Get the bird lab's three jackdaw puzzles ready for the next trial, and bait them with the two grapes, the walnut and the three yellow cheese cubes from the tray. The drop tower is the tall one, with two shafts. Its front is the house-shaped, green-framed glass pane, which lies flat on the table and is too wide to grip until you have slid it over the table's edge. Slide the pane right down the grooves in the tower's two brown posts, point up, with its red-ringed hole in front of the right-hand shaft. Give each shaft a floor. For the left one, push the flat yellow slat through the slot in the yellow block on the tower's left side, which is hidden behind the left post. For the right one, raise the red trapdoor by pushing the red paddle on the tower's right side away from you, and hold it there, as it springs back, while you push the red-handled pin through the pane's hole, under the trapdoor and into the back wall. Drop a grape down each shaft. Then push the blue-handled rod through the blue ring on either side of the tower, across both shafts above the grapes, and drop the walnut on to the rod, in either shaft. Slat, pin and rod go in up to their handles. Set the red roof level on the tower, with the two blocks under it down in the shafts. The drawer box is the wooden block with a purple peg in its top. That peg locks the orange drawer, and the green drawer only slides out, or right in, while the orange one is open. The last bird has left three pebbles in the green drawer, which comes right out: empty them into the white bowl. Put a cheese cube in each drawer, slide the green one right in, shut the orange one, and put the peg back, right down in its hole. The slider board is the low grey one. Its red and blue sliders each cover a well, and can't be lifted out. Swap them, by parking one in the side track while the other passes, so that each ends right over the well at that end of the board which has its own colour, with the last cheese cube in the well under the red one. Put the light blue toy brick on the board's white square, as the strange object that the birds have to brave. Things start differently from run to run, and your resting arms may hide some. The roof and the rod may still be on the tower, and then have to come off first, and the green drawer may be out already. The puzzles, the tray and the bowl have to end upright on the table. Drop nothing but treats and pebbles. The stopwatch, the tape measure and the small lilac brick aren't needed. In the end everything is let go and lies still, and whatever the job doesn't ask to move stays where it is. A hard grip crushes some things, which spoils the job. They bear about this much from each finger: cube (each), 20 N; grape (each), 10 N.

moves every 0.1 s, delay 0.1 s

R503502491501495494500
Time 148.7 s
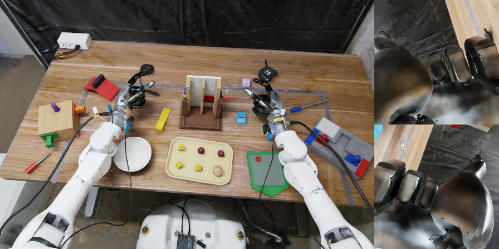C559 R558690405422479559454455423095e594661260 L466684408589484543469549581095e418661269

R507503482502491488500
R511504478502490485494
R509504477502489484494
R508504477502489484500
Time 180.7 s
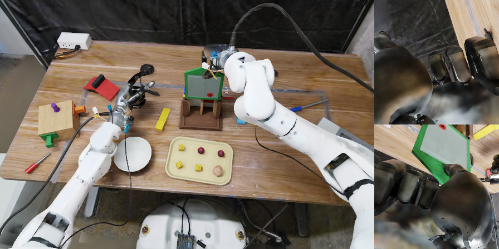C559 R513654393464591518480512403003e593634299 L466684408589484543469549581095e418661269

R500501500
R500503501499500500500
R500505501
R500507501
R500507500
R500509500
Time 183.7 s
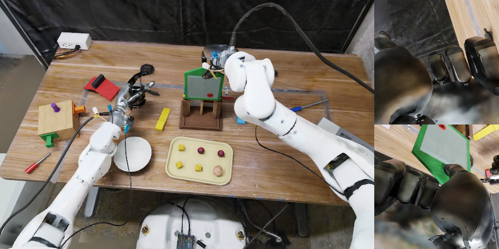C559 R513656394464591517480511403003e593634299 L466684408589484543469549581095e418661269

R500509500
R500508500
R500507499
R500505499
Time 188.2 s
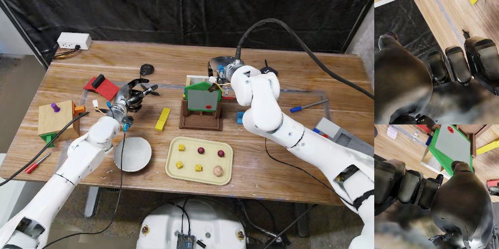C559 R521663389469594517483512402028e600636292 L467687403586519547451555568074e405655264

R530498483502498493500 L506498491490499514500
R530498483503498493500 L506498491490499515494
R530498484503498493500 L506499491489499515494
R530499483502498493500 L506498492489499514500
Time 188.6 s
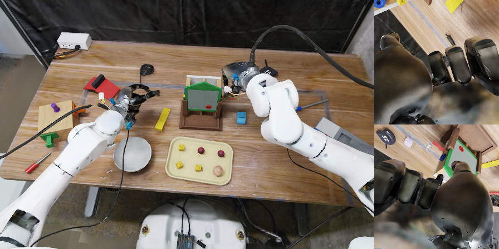C559 R533663381479596519487516402028e610632285 L467689398578544544437553557068e403651269

R530499483502498493500 L507497494490499514500
R530499483502498493500 L508498494490500513495
R530498483502498493500 L508499493490501512495
R530498484502498493500 L507500494490503512500
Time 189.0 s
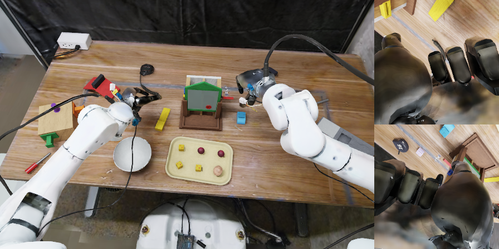C559 R545663374488597520492519402028e620626276 L468691394566566536426547548063e408649280

R530498484503498493500 L506501494490505511500e494466539
R530498483503498493500 L502501496489505512500
R529499482502498493500 L494501499488503514500
R530499483502498493500 L496499501491501513500
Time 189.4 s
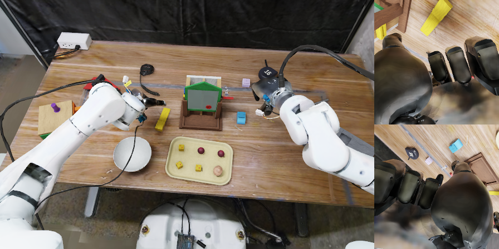C559 R557663367497598522496522402028e628617266 L472694388557580519423544545062e408637294

R530499483502498492500 L494498504495499513500
R531499483502498492500e510473467 L497501502495502509500
R517499490501498495500 L495500501498498508500
R519499488502498495500e502497469 L498500500497496509500e515382543
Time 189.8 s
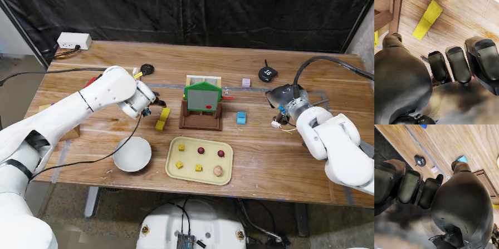C559 R568663360506597523501523403028e632607255 L472695388547587510418539543062e411620307

R527498486502498494500 L492501498497494514494e536378545
R536500481502498492500e499536442 L481501500497492518494e555385542
R545499477502499490500e496547432 L465500504498490522500e566397534
R556501473502501489500e494545426 L454497510499489525500e572414525
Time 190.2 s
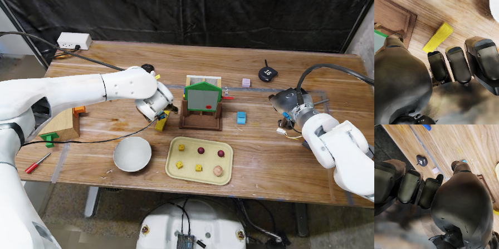C559 R571663357510596526508525404028e632611244 L483698382544590504417539540055e421598318

R561503473502502489500e492533429 L454494514499489527500e583438518
R549504478501502492500 L466493515499493525500
R526501488500501496500 L484495511499498515500
R511499496 L494506501495498512500e546508500
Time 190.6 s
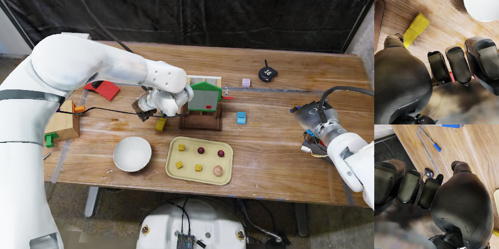C559 R588664347522594528511526404028e629623223 L473698383516599503405514529055e448579323

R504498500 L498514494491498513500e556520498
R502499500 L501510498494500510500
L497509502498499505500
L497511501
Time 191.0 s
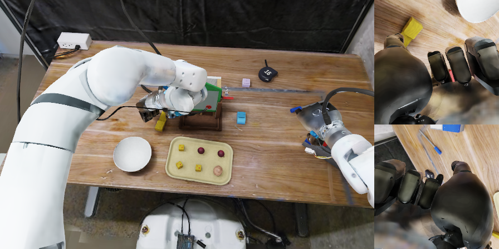C559 R589664346523593527511525404028e628623221 L473701382502600495404503527055e464584322

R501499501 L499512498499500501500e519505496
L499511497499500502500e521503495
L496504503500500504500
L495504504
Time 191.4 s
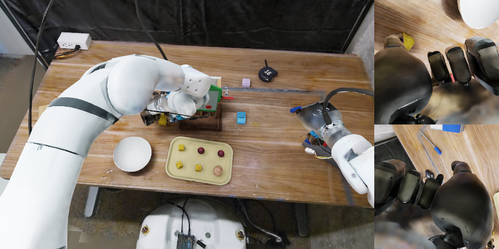C559 R590663346523593527511525404028e628623221 L473706381500600493403502526055e469587321

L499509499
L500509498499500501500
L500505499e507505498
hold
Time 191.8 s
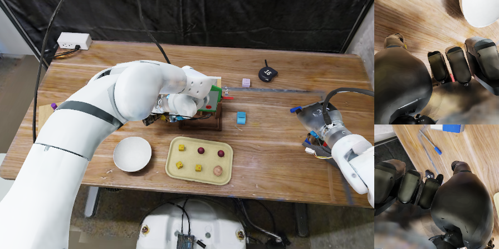C559 R590663346523593527511525404028e628623221 L472708381498600492403500526055e471590320

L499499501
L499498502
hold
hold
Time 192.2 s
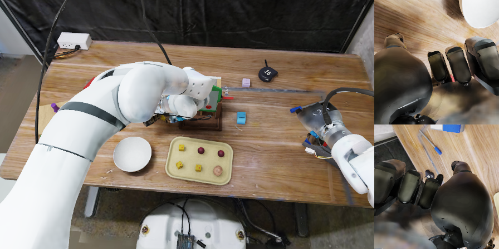C559 R590663346523593527511526404028e628623221 L472708381498600492403500526055e471589320

L502497505506502498500
L503495508513503496500
L502493506515503495500
L503494505514504495500
L503494505514504496500e500481498
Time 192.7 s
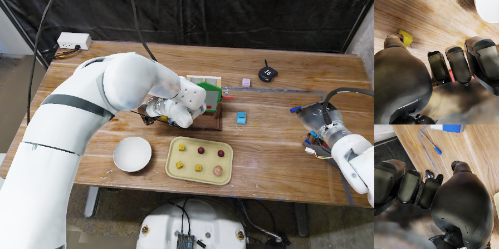C559 R590663346523593527511526404028e628623221 L474706385504599511404501529055e468583321

L502495505515503496500e505485497
L500495507516504497500
L498497507515504496500
L498504504509503498500
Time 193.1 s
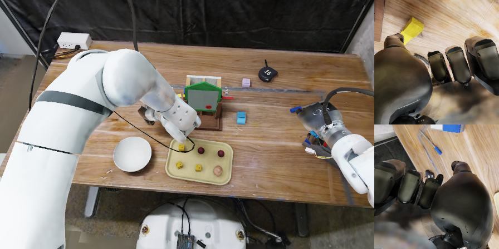C559 R590663346523593527511526404028e628623221 L477704389514594532406502534055e469578320

L496507502504501500500
L498509501
L500509502501500500500
L500508502502500500500
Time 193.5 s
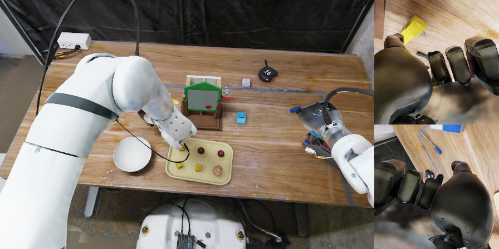C559 R590663346523593527511526404028e628623221 L476706390516591538407501536055e471580319

L500508502
L499507501501500500500
L499504501
L499502500
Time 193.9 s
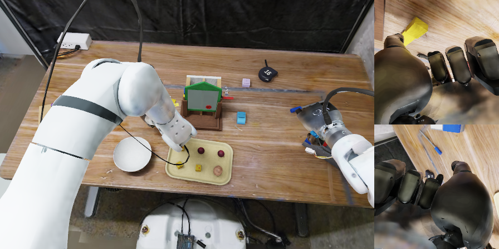C559 R590663346523593527511526404028e628623221 L477709391516590539407501536055e472583319

L500501500
hold
L501510503
L502518505
L502519503
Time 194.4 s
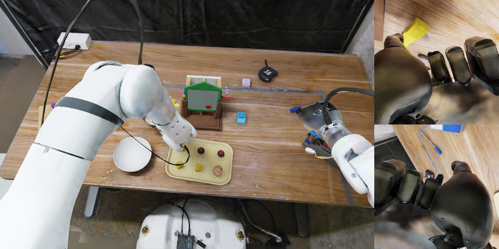C559 R590663346523593527511526404028e628623221 L477711392516590540407501536055e472586319

L502516501
L501513502
L501512501e494513502
L501511501e493511502
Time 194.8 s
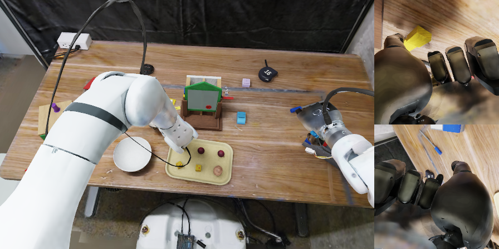C559 R590663346523593527511526404028e628623221 L478716393516590540407500537055e473592319

L500510500
L502507500
L501507500
L501507501
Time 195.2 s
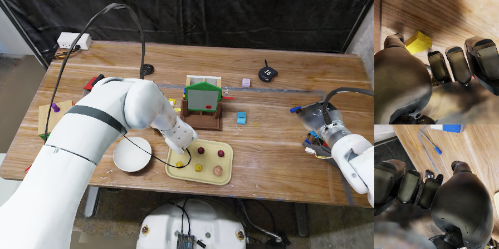C559 R590663346523593527511526404028e628623221 L478719394516590540407501536055e472595320

L501507500
L501504499499501500460
L500502499499501500460
L499501499500500500475
